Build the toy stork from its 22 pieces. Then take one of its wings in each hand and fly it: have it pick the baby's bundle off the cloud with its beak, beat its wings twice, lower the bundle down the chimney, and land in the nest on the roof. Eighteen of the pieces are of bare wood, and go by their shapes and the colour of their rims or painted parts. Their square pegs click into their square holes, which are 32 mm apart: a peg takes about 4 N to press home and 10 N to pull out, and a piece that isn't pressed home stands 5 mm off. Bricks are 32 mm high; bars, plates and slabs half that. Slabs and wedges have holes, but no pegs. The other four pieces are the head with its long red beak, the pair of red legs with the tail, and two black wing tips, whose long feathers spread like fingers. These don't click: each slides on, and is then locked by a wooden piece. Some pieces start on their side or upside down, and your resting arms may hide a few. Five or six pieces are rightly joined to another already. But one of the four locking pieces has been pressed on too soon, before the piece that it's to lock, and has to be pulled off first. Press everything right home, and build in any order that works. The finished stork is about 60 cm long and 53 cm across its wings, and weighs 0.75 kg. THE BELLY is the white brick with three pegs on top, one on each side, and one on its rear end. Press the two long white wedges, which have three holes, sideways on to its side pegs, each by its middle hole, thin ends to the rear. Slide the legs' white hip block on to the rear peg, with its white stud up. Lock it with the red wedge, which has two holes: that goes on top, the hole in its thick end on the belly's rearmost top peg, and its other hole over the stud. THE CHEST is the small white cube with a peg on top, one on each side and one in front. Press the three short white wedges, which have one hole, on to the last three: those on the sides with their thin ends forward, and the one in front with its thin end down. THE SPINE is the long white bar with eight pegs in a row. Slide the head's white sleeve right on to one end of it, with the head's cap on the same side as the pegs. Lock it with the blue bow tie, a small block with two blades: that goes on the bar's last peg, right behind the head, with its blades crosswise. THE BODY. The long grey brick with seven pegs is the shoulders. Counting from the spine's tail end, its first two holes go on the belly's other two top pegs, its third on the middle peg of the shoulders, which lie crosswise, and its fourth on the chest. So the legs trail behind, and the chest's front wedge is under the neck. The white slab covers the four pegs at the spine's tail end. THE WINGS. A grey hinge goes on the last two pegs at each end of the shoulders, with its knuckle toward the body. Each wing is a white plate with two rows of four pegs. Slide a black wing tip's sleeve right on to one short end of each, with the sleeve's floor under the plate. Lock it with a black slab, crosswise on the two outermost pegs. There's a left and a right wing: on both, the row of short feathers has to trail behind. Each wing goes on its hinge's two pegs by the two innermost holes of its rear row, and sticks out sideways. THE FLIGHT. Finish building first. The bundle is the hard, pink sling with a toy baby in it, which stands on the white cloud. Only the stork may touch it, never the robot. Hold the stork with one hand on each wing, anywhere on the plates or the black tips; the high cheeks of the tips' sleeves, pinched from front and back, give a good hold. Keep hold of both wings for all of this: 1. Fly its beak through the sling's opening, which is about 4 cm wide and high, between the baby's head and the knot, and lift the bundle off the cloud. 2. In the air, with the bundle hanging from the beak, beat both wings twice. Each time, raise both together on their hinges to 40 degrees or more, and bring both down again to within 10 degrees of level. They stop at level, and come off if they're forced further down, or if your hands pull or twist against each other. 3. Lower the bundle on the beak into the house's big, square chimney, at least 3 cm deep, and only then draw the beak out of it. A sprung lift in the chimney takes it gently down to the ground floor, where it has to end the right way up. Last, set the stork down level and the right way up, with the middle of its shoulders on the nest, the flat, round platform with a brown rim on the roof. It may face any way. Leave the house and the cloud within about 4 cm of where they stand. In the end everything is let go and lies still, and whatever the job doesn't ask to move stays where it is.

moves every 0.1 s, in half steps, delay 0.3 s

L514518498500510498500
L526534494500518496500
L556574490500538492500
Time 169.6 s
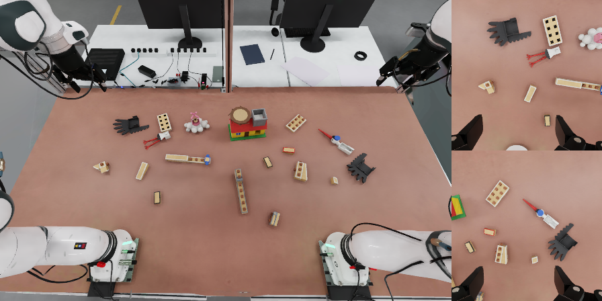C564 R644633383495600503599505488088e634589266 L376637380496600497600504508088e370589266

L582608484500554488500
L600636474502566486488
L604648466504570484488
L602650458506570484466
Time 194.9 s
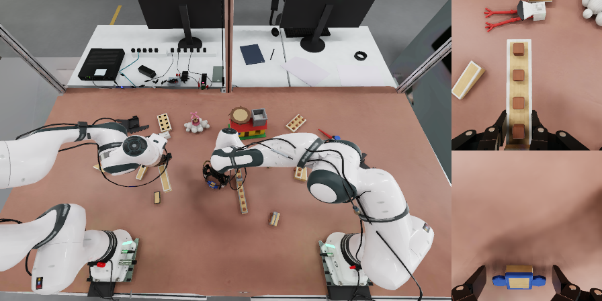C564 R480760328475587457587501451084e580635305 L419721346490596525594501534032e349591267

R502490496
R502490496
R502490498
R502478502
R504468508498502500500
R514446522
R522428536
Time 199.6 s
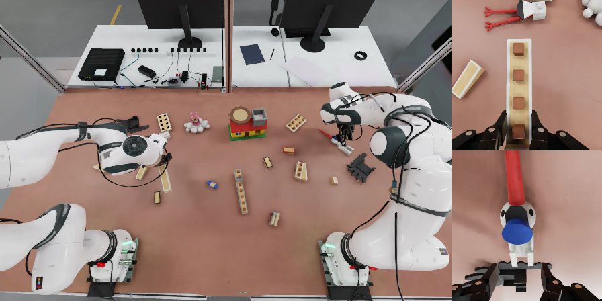C564 R671746387542579455574500568058e635623320 L419721345490596525594501534032e349591267

R498512508
R498508504
R498502502
hold
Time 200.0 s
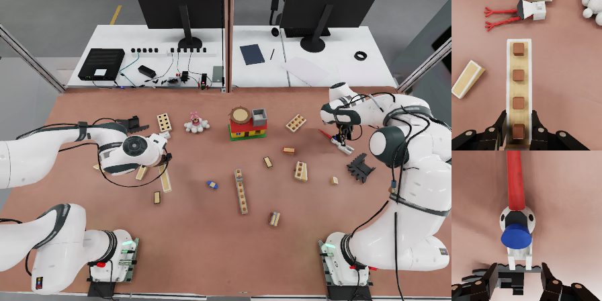C564 R671747388542579456572501570058e635624320 L419721345490596525594501534032e349591267

R498496500
R500496498
R500498498
R500498496
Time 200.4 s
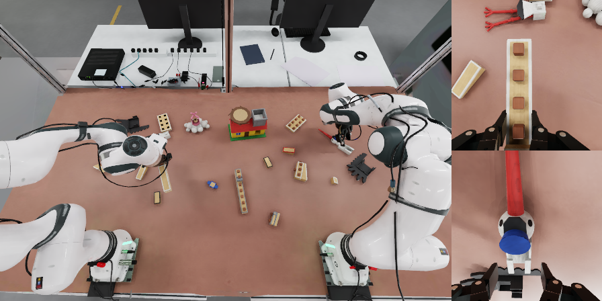C564 R671748388542579456571501570058e635624321 L419721345490596525594501534032e349591267

R500498496
R500498496
R500498496
R500498496
R506516488
R512532478502502502500
R520548470
R528560466
R528554468
R526548474
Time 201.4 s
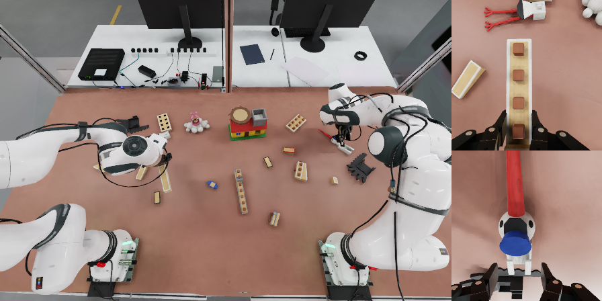C564 R671750388542580456571501570058e635625321 L419721345490596525594501534032e349591267

R518530484
R512518492
R508508496
R506506498
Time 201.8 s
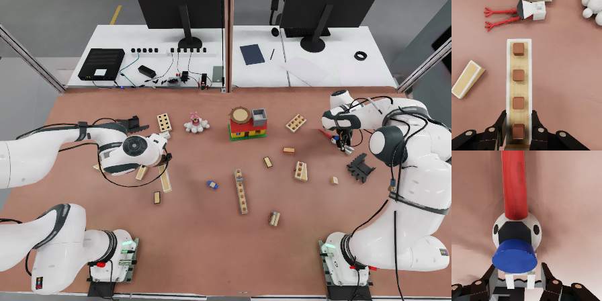C564 R674757384540580456572503570058e636625321 L419721345490596525594501534032e349591267

R506506498
R506506498
R506506498
R504504496
R502502498
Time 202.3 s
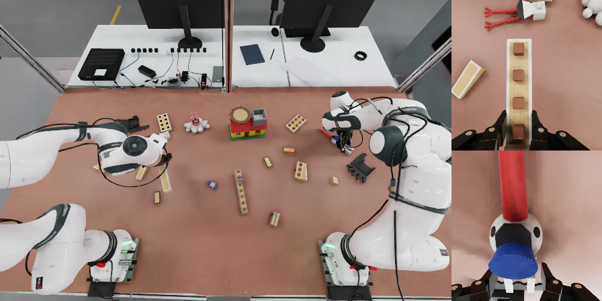C564 R675758383540580456572502570058e637626321 L419721345490596525594501534032e349591267

hold
hold
hold
hold
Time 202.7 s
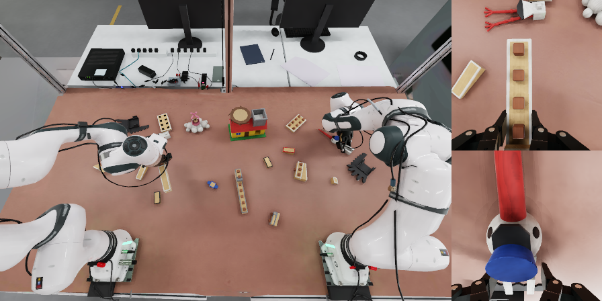C564 R675758383541580456572501569058e637626321 L419721345490596525594501534032e349591267

R500498500500498500460
R500498500500498500460
R498498500500500500460
R498500500500500500460
R498500500500500500460
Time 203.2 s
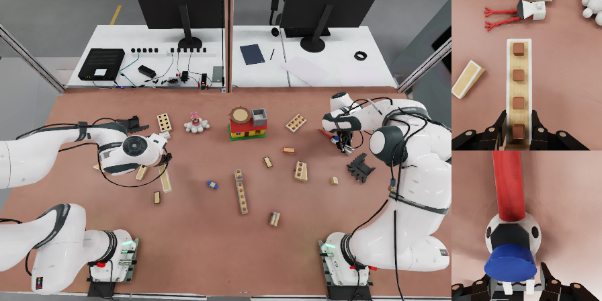C564 R676758383541580457572501570048e637626321 L419721345490596525594501534032e349591267

R498500500500500500460
hold
hold
hold
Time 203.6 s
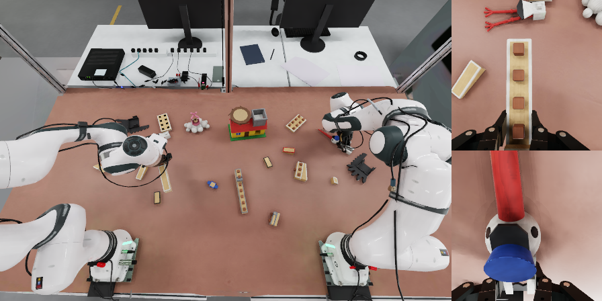C564 R676758383541580457572501570039e637626321 L419721345490596525594501534032e349591267

hold
R498486498 L522490498504508508490
R498474498 L544478494510516516490
R490444498500504504490 L594456488520534534490
R480418496500506506490 L636440484530548552490
R440400488504514518490 L670434484534556566490
R398394482506524530490 L688436486536560576490
R356400474508532542490 L694444490534558584490
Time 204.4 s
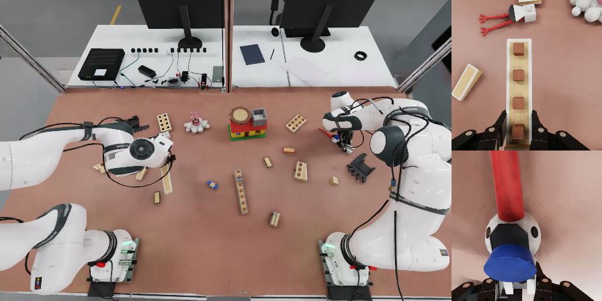C564 R676756384541581458572500569039e637624320 L425717343486595529597507525032e354591267

R334404470508538550490 L694452496530554590490
R324412468508540554490 L694458500526548594490
R322418468508542556490 L696460502522544596490
R320422470508544556490 L698462502520536600490
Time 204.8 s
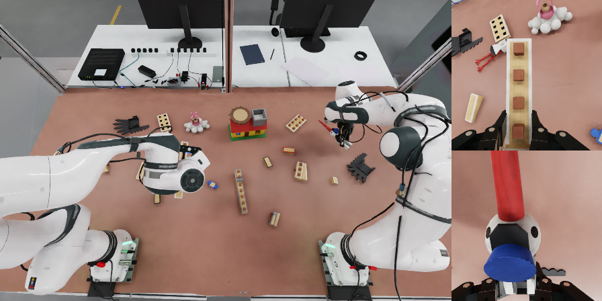C564 R662742384527587458579505562039e636616314 L451705338467579551592540498032e379590264

R320424472506546556490 L700464500516530602490
R320424474504546556490 L686474512514522590490
R320424478504546556490 L674482526512516578490
R320424480504544556490 L630486544512508552490
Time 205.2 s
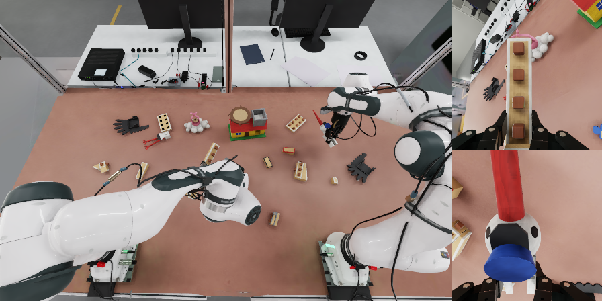C564 R636731382495592461586524546039e636607305 L479698334449552569559579484032e414603255

R320424484504546556490 L592484558512504530490
R322424486504546556490 L552480558510502512490
R322422488504546556490 L524470552508500504490
R324422490502544558490 L510464542508500502490
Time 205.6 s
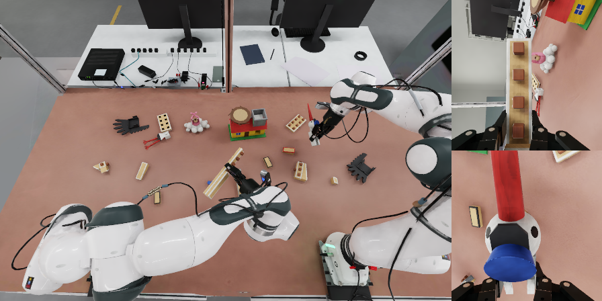C564 R609721379463587467584547527039e636601298 L502698332440529575524595482032e439627251

R326422490502542558490 L504464532508502502490
R328422492502540560490 L502470526508502502490
R330424494502540560490 L500476526508502502490
R328426496502538560490 L498480522508502502490
